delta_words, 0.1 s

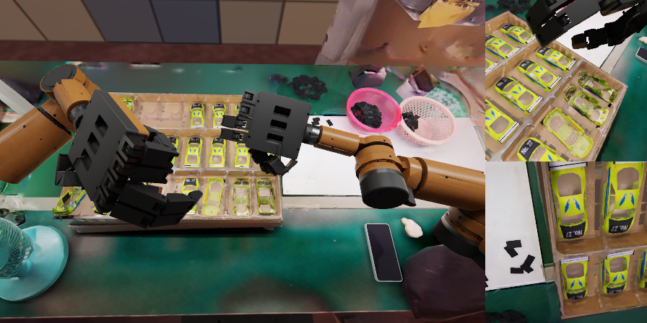R 20 548 311, -16 94 31, 65 34 -68, 64, tips -96 -72 151, -114 -138 155, -89 -155 152, -37 -90 43, -19 -109 35. L -126 419 122, 49 87 2, 85 -47 -24, 67, tips -95 70 152, -115 140 154, -91 159 152, -37 90 43, -19 109 34. Camera 776, 2 91 41, 100 -3 0

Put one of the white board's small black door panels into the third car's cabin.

R right 33 down 30 away 40 tipnear 4 cw 8 tipleft 3 close 1t500500500i500500500m500500500r500500500l500500500 L right 0 tipaway 0 close 1t501500500i499501500m500500500r500500500l500500500
